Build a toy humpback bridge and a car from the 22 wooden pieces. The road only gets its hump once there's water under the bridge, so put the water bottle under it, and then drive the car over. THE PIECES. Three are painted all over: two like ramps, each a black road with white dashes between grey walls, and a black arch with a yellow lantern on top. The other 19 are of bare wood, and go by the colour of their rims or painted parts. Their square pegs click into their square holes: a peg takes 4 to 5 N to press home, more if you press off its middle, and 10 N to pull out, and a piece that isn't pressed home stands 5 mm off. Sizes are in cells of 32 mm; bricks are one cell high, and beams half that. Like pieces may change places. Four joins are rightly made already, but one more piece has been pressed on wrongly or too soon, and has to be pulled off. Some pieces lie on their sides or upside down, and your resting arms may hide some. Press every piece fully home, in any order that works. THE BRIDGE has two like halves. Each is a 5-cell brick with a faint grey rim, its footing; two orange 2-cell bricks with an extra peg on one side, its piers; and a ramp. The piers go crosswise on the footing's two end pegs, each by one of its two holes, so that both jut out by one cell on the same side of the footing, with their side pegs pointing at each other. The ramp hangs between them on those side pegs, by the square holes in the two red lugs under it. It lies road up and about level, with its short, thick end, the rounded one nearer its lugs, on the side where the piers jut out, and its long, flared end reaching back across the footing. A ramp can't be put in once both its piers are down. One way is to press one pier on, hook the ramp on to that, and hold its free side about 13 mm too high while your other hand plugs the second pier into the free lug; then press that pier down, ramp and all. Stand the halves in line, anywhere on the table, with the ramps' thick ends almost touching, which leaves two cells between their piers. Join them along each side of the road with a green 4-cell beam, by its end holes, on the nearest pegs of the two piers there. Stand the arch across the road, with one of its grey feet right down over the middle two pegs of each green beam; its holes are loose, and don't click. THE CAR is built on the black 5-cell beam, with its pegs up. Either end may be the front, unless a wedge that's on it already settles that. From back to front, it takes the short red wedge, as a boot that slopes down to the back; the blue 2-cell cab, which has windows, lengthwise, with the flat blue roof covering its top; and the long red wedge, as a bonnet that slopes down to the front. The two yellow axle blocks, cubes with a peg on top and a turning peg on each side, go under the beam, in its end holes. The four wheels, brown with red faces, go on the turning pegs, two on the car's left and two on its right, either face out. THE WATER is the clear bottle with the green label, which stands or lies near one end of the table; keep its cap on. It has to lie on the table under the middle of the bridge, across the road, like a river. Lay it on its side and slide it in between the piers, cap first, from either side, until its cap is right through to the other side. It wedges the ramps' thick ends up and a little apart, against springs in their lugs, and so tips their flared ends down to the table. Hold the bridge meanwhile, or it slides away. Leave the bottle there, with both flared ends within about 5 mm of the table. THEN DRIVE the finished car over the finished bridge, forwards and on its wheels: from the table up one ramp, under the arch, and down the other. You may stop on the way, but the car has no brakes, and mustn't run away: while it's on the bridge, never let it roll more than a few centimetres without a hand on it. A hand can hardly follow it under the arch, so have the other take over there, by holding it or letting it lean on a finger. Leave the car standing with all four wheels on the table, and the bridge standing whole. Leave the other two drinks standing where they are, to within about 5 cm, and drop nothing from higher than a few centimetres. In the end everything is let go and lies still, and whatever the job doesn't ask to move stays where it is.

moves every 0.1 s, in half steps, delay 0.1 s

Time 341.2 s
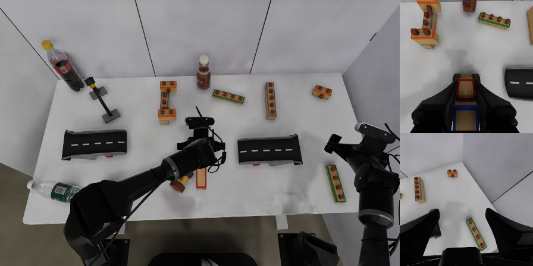C565 R615670323530569566591501458099 L504691333499587549600501500031

L504510500
L504512500
L503510501
L503508501
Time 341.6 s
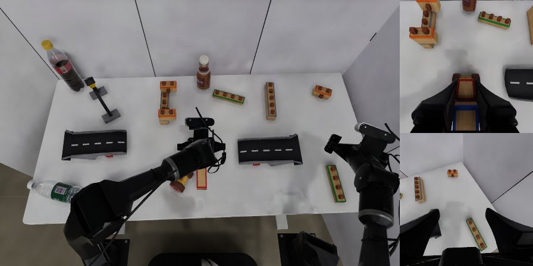C565 R615670323530569566591501458099 L504692333500587549600501500031

L503504501
L503504501
L503504501
L503504501
L503504501
L502504499
hold
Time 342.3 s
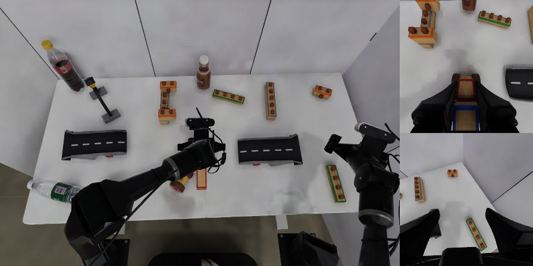C565 R615670323530569566591501458099 L504692333499587549600501500031

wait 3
L499500503
L498498505
L498498505
L498498505
L498498505
L498498505
L498498505
L498498505
L500496504
hold
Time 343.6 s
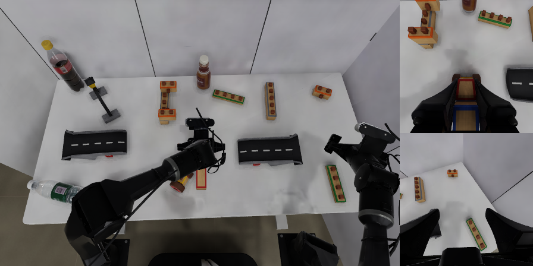C565 R615670323530569566591501458099 L503693333499587549600501500031

hold
hold
hold
hold
hold
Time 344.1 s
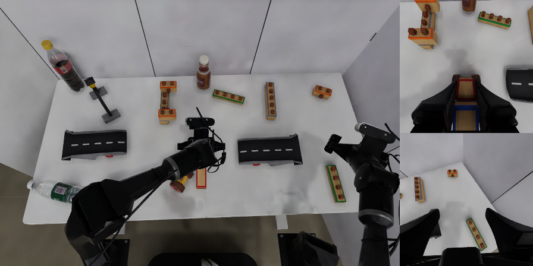C565 R615670323530569566591501458099 L504692333499587549600501499031

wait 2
L497502497496500500490
L496504495494498500490
L496502495
L497502497
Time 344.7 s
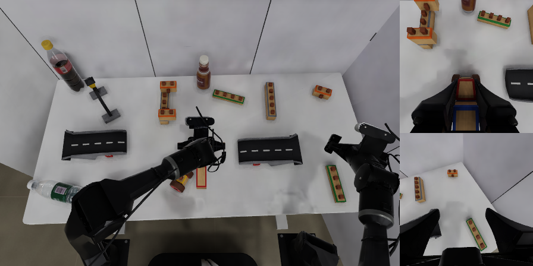C565 R615670323530569566591501458099 L504692333500588548600500499031

L497502497
L495502498
L495502498
L495502498
L495502498
L495502498
L495502498
L497502497
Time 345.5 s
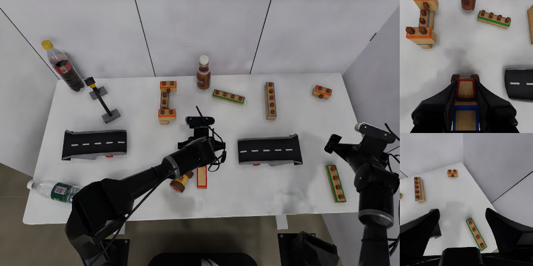C565 R615670323530569566591501458099 L504692333500588547600500499031

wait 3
L501502497
L501504497
L501506497
L502506499
L501508497
L499508498
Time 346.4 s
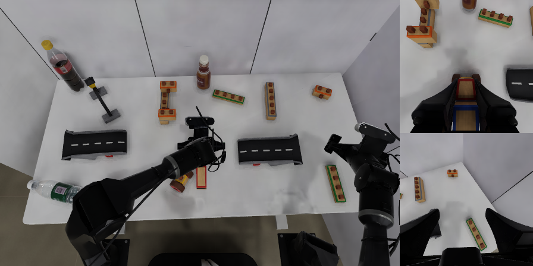C565 R615670323530569566591501458099 L504693333499588547600501500031

L499508498
L499510498
L499512498
L499512498
L499512498
L502512499
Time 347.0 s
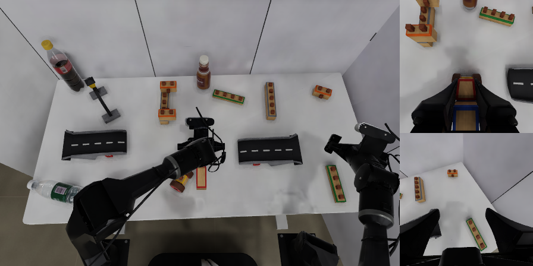C565 R615670323530569566591501458099 L503694333499589546600501500031

L502512499
L502510499
L499510498
L499510498
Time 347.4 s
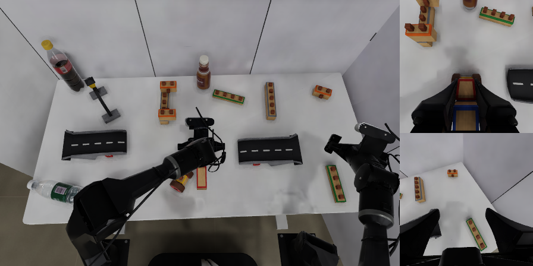C565 R615670323530569566591501458099 L504694333499588547600501500031

L499510498
L499510498
L499510498
L499510498
L499506498
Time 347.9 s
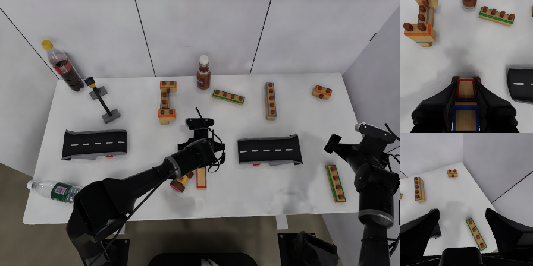C565 R615670323530569566591501458099 L504695333499588547600501500031

hold
hold
hold
hold
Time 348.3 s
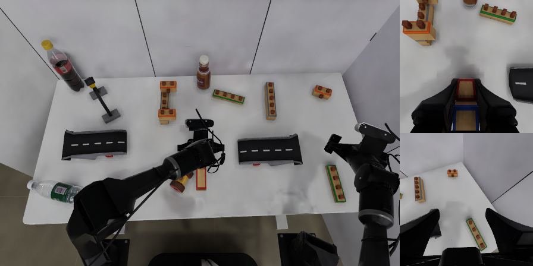C565 R615670323530569566591501458099 L503696333499589547600501500031

L499504498498500501490
L497512497497500503490
L494516496495500504490
L493518494496500506490
L493520494496500506490
L493524492494500507490
L493522492494500507490
L493522492494500507490
L493522492494500507490
L493522492494500507490
L487536488491500510490
L482550483487498512490
L481562480486498514490
L475574476483498518490
L475570476483498518490
L478566477483498516490
L489536489490500508490
L500506500500502500490
L498512496
L496516495
L498508496
L500500500500500500490
L503500501
L503502503501500497490
L503494501
L503486501
L503480501
L502472499
L503474501
L503474501
L505476502
L505476502
